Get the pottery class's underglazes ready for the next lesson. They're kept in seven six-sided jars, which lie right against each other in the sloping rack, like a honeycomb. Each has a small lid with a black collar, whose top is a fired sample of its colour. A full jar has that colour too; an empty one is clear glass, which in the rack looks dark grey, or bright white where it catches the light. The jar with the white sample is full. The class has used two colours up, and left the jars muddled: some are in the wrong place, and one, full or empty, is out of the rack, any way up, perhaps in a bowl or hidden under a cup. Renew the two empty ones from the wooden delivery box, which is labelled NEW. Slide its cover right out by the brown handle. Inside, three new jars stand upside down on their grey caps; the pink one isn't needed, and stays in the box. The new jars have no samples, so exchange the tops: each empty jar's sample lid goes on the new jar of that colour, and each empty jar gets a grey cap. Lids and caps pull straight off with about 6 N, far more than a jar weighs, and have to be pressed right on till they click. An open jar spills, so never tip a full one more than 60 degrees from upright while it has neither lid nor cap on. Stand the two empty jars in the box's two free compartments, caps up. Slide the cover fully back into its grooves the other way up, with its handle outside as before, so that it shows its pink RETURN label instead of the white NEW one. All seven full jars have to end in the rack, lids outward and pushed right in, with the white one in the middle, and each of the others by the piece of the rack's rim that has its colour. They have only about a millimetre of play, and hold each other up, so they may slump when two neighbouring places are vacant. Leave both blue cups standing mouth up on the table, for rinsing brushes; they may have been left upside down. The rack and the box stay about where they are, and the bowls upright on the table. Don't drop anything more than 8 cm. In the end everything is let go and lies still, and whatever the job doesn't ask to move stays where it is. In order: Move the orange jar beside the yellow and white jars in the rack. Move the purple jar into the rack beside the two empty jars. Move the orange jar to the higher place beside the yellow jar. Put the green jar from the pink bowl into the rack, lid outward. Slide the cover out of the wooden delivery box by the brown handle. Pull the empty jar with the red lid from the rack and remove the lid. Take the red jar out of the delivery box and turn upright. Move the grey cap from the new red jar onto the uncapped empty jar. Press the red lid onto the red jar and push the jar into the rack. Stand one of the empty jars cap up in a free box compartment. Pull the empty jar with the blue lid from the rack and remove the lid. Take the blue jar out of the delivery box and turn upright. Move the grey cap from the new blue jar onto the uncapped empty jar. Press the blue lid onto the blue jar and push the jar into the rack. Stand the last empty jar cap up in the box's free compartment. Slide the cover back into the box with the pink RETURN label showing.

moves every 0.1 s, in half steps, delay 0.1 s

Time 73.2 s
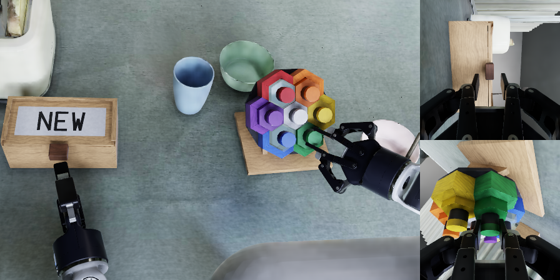C557 R570690379431534564462559428027e637646291 L462692354466499594499600501037e460655253

R496504502
R496504502
R496502502
hold
hold
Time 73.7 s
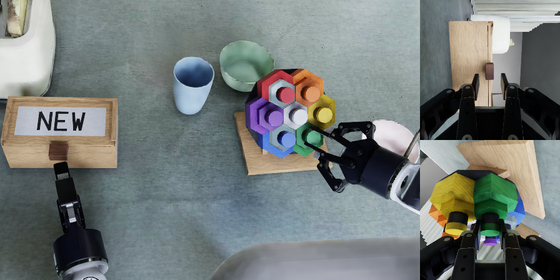C557 R570691379431534564462559428027e637646292 L462692354466499594499600501037e461655253

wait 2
R498500498500498500514 L497502514
R498500498500498500506 L491504529498500500500
R501492490 L489500531
R504486484 L491496523
R506484483 L494498515
R505488487 L495498513e514506502
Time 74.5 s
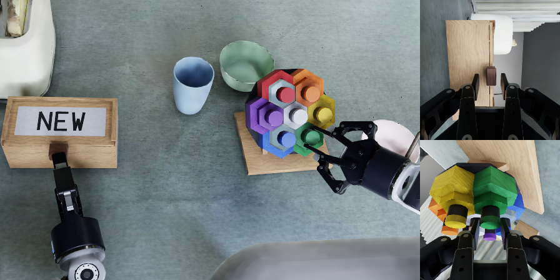C557 R569689378430533563463559428033e638645291 L461693359466500594499600500037e461655257

R505494490 L497500508e515506496
R507494493 L498502504
R507494493 L497502506
R505494492 L497500510
R505494492 L497498510
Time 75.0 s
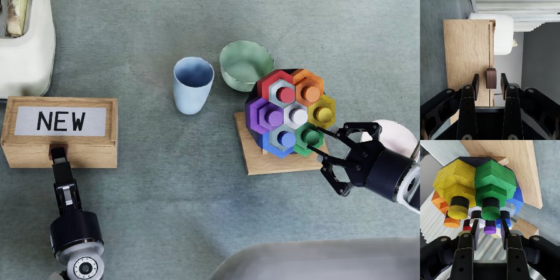C557 R569687375430533563463559428033e640644289 L460693362466500594499600500037e463656258

R505494492 L497498510
R505496492 L495498508e512504499
R505498494 L498500504500500498464e513504495
R504500498 L498502498500500498464
R504500500 L500502498500500500477
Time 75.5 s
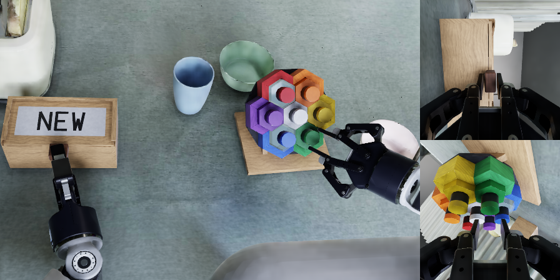C557 R570685374430533563463559428033e642644288 L459693363467500594500600500020e465656259

L500502500500500500485
L500502500500500500485
L500502500500500500485
L500502500
L500502500
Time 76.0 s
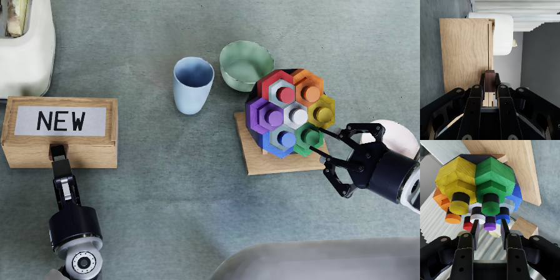C557 R570685374430534563463559428033e642644288 L459692363467499594500600501017e465656258

L500502500
L498502500
L500502486
L501502474
L503502458
L503502450
L504502440
L503502438e504498440
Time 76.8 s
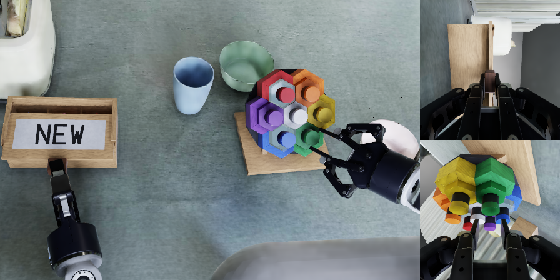C557 R570685374430534563463559428033e642644288 L460693355466499594500600500017e464656251

L503502458e511500455
L502502464
L504500466
L502500466
L501498472
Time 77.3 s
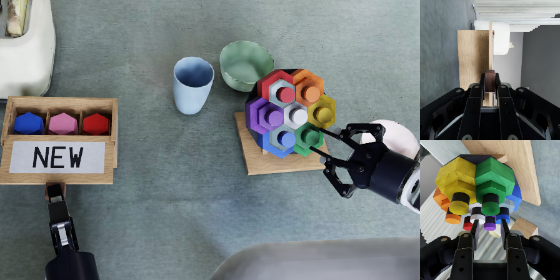C557 R570685374430534563463559428033e642644288 L461693345467500594500600500017e464655242

L500498482
L500498486e510500481
L500498486e514500481
L502498486
L501498488
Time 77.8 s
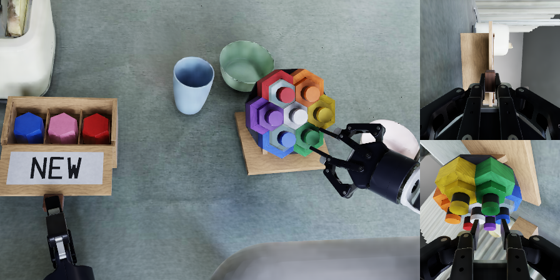C557 R570685374430534563463559428033e642644288 L461693340467500594499600500017e465655237

L501496488
L501496488
L499496494
L498496498
L498494500e509502495
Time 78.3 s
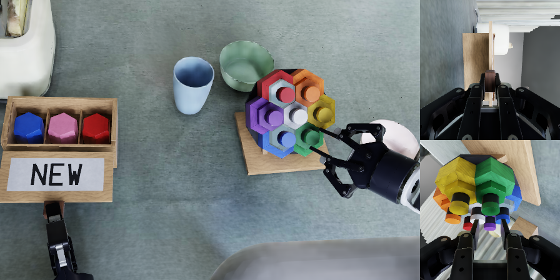C557 R570685374430534563463559428033e642644288 L462694338467500594500600500017e466654235

L498496500e509502495
hold
hold
hold
hold
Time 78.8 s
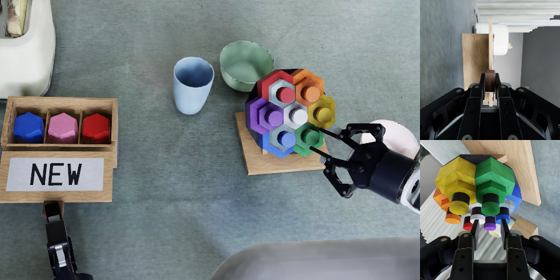C557 R570685374430534563463559428033e642644288 L461693338467500594500600500017e466654234

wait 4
R487482509 L501484494500500504490
R472466519 L501470488499502510490
R461446528502502500500 L499472488498504518490
R455442529 L497480490495504526490
R457444526500502502500 L497484492495502524490
R458456536 L495480491497504528490
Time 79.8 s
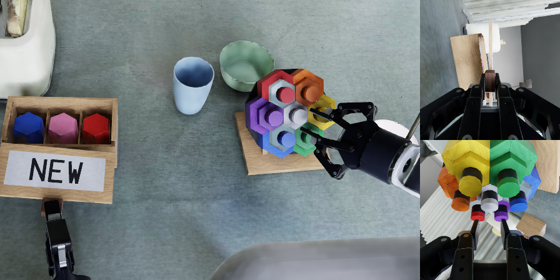C557 R563676379432535564463559428033e639644292 L462687336470497595485599499017e464652231

R455466545500502500500 L497476492496506534490
R470490539 L495476491496506538490
R481508524 L495478491496506538490
R493514511 L493480491496506538490
R494502503 L495480493496506538490e487488487
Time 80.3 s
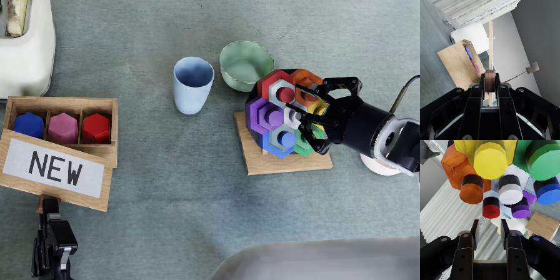C557 R557673387433535565461558428033e633645299 L462682334477491597455589498017e459649228

R496500500 L495482493496506538490e487488489
R496500500 L495484493496504536490
R496500500 L493484493498506536490
R496500500 L494484495498506536490
L492486495496506538490
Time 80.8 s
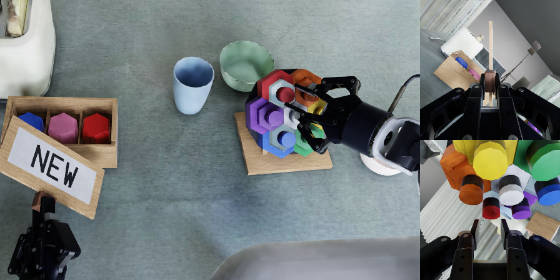C557 R557673387433535565462558428033e632645299 L461677333487487598428569499017e455646226

L494486495496506538490
L494490495496506538490
L496492496496506538490
L496494496496506538490
L496496496496506536490
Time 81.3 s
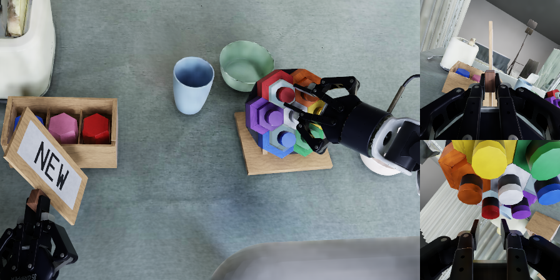C557 R556673387433535565462558428033e632645299 L460674332496488599409540502017e449642226

L496498498496506536490
L496498498496506538490
L494498497496508538490
L494500497496508538490
L494504497496506538490
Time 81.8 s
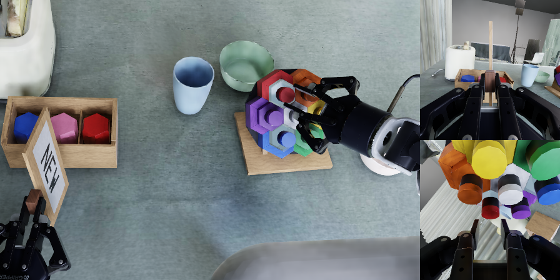C557 R556673387433535565462558428033e632645299 L459674331506491599401508507017e443638226

L496504498496506536490
L496504498496506536490
L496506498496506538490
L496508500496506538490
L494508499498508538490
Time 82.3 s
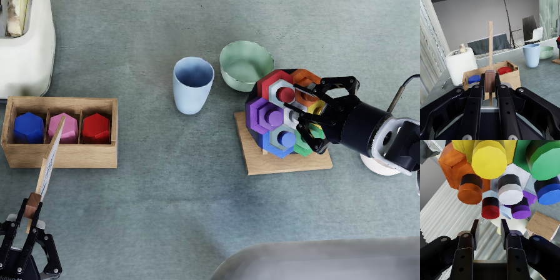C557 R556673387433535565462558428033e632645299 L458676330513499599404475512017e439634228

L494510499498508538490e490492503
L494514499496506538490e492492503
L492514499496504536490
L492516499496506536490
L494516499498506538490
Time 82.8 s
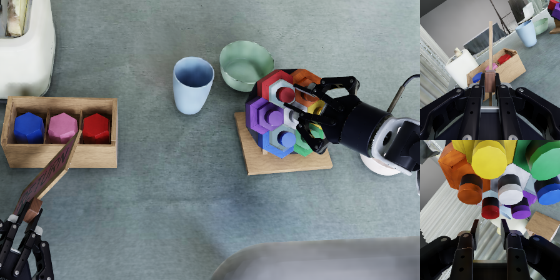C557 R556673387433535565462558428033e632645299 L457679330519507598419445520017e436631229

L494518499498506538490
L494520499496506538490
L494520501496506538490
L494520501498506536490
L494522501498506536490
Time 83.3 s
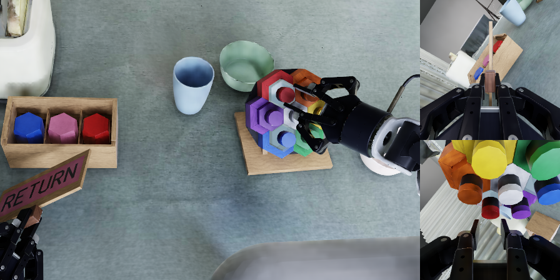C557 R556673387433535565462558428033e632645299 L456685330520517596444421526017e433630232

L494524501496506538490
L496524502496506538490
L496524500498508536490
L496528500498508536490
L496528502496506536490
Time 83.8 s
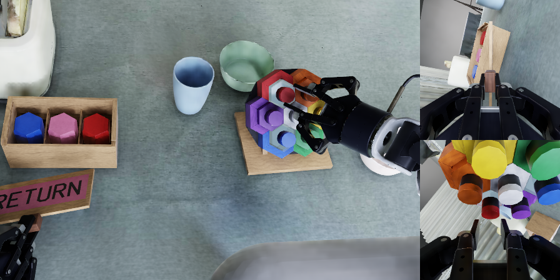C557 R556673387433535565462558428033e632645299 L455691330519527595475408531017e432630235

L498528502497504532490
L500516500498502516490
L502514500499502506490
L502516500499502506490
L502518500
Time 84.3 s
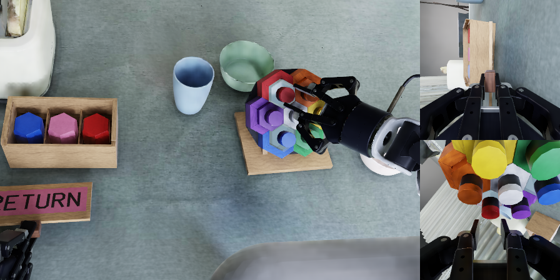C557 R556673387433535565462558428033e632645299 L455697330516532593495406534017e433632236

L500514500
L502510500
L502508502
L502508502
L502510500
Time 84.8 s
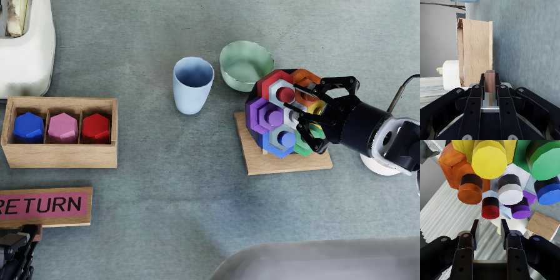C557 R556673387433535565462558428033e632645299 L454700330515533593495406534017e434634237

L504508500
L504504500
hold
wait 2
R497512510 L502498500502500500514
R492522519498500502500 L500498500502500500508
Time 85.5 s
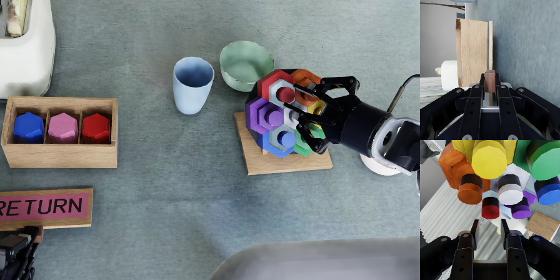C557 R556673388433535565462558428033e632645300 L455701330515533593495406534017e435635237

R492524521 L500500482500500500506
R494520521 L500500466
R497512512500500500468 L497502455
R498504504500500500468 L497500455
R500500500500500500474 L497500455
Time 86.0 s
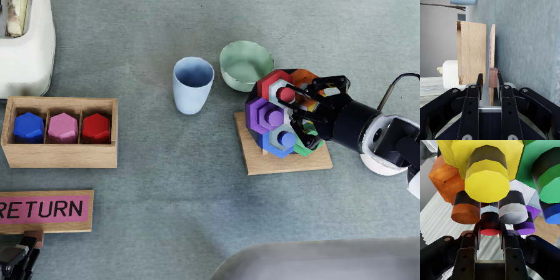C557 R555678392432535565461557428027e628645303 L455701324516532593495406533025e435633234

R500500500500500500474 L497500455
R500500500500500500474 L497500472
L498492480
L498484482
L496484479
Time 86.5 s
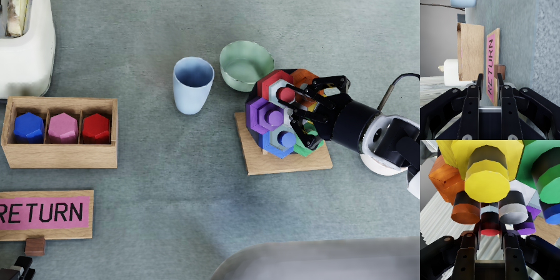C557 R555678392432535565461557428027e628645303 L455700316516532593495406533025e434630230

L498490486
L499488492
L498486496
L496488496
L496490496
